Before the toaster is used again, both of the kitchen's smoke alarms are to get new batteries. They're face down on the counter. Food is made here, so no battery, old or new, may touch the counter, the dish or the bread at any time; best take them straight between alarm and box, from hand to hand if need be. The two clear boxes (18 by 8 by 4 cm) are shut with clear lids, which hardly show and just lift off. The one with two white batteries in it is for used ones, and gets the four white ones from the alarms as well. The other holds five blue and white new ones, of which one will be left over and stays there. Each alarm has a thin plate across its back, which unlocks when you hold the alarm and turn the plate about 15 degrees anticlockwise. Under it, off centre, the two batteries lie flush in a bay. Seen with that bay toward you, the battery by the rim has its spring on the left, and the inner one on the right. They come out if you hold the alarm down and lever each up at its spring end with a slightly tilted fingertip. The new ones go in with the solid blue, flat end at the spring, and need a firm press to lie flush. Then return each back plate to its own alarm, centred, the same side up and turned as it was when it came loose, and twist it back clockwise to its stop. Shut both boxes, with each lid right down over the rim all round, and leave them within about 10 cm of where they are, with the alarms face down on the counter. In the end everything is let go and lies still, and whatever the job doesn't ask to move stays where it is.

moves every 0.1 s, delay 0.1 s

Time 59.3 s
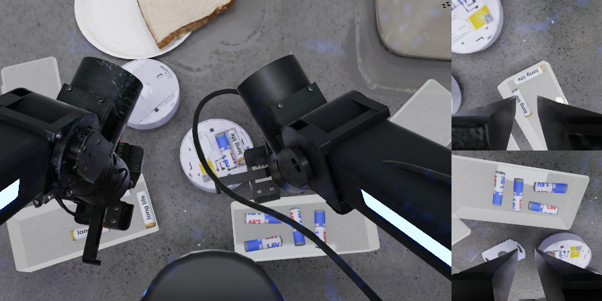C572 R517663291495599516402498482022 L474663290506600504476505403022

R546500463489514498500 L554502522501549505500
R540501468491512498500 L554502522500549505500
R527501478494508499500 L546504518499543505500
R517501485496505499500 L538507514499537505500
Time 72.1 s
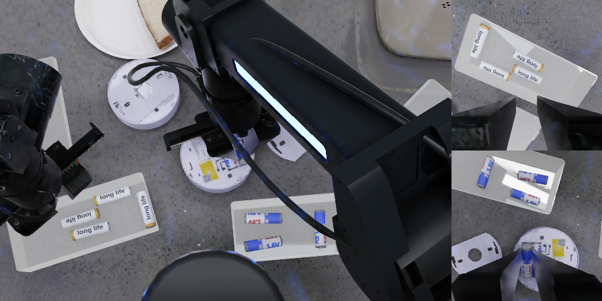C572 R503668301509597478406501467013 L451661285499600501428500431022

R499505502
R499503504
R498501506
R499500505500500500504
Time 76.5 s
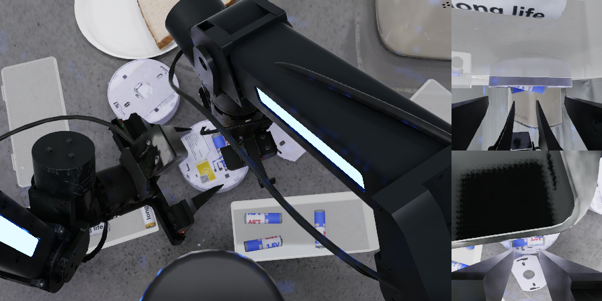C572 R500666307501600499467501594032 L492669301580541544451500587082

R496500499500497500500 L499501504
R495501499500497501500 L497504503499498502500
R496502499500497500500 L496511501497498504500
R497506499 L495514500496499504500
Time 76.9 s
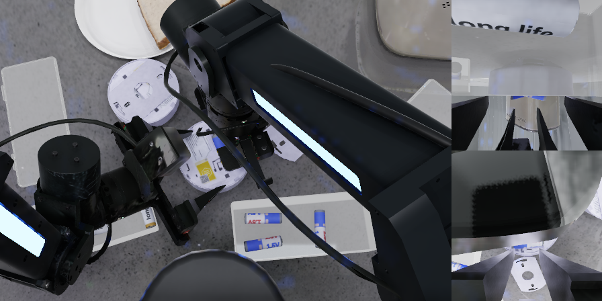C572 R498666307501600500465501594032 L492671301579542545450501587082

R498510500 L495515498495499504500
R500514500 L494514497495498504500
R501516500 L494513497495498504500
R501516500 L494513496495498504500
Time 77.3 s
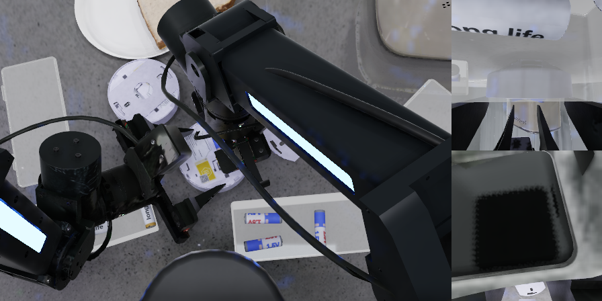C572 R498668307500600500464500593032 L492671302579542544451500587082

R501515500 L494513496495498503500
R501515500 L494513496495497503500
R501515499 L494513497495497503500
R501514499 L494512497495497503500
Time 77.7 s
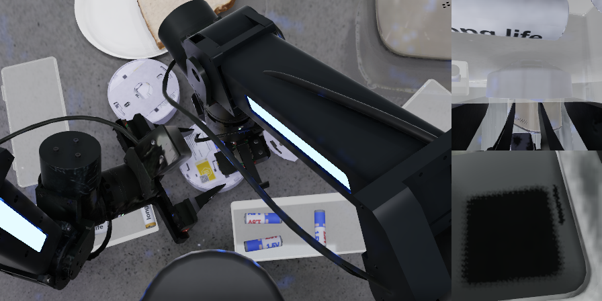C572 R498669307500600500464500593032 L493671302580541544452500588082

R501514499 L494512497495497504500
R501513499 L494512497495497504500
R501513499 L494512497495497503500
R499500497 L494512497495497503500
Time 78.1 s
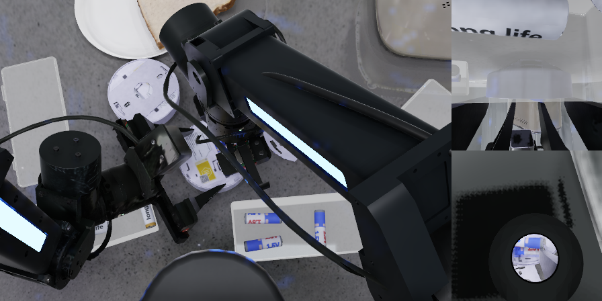C572 R498671307501600501464500593032 L493671302580542544452500588082

R499491497 L495512497495497503500
R499489497 L494512497495497503500
R499488498 L494512497495497503500
R493491496 L494512497495497503500
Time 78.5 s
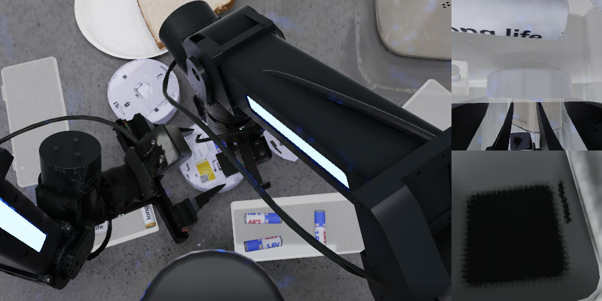C572 R498669306501600500464501593032 L492671302580542544452500588082

R486495492 L495512497495497503500
R489497493 L495512497495497503500
R495498497 L494512497495497503500
R500503500 L495512497495497503500
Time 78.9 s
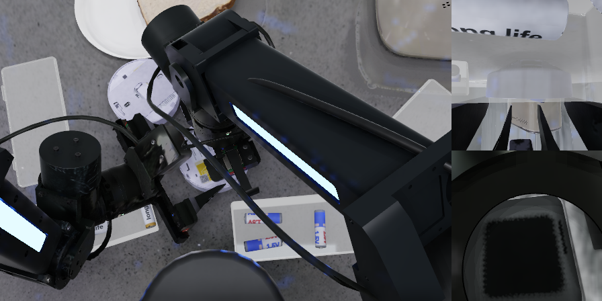C572 R495668304501600500462501593032 L492671302580542544452500588082

R501508501 L495512497495497503500
R500512501 L494512497495497503500
R501513500 L494512497495497503500
R501513500 L495512497495497503500
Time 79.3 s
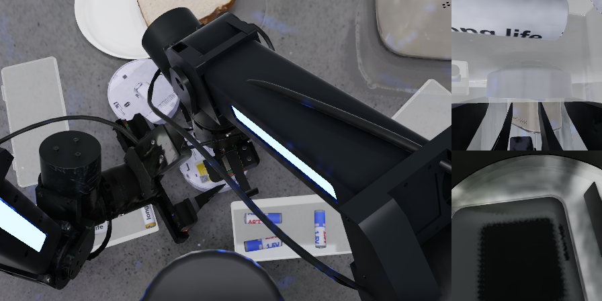C572 R494669305501600500463500593032 L492671302580542544452500588082

R501514500 L495512497495498503500
R501513499 L494512497495498503500
R502509499 L494512497495497504500
R502509499 L495512497495497504500
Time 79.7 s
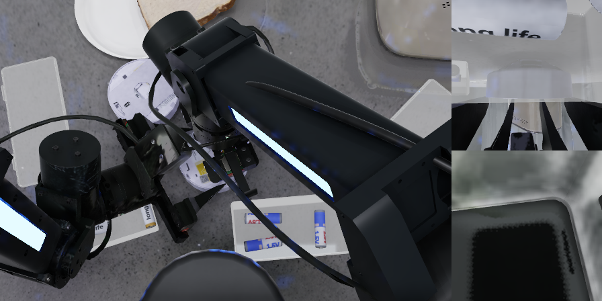C572 R494671305500600501463500593032 L492671302580542544452500588082

R502509499 L494512497495497504500
R502509499 L494512497495497503500
R502509498 L495512497495497503500
R502509498 L495512497496497503500
R502509499 L494512497496497503500
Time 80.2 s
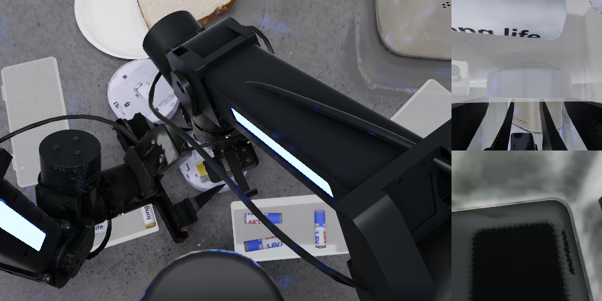C572 R494671305500600501463499593032 L492671302580542544452500588082

R502509499 L494512497495497503500
R502509499 L495512497495497503500
R502509498 L494512497495497503500
R502509499 L494512497495497503500
R502509499 L494512497495497503500
R502508499 L495512497495497503500
R502509499 L494512497495497503500
R502509499 L494512497495497503500
R502509499 L495512497495497503500
R502509499 L495512497495497503500
R502509499 L494512497495497503500
R502508499 L494512497495497503500
R502501499 L495512497495497503500
R502495498 L495512497495497503500
R502489498 L494512497495497503500
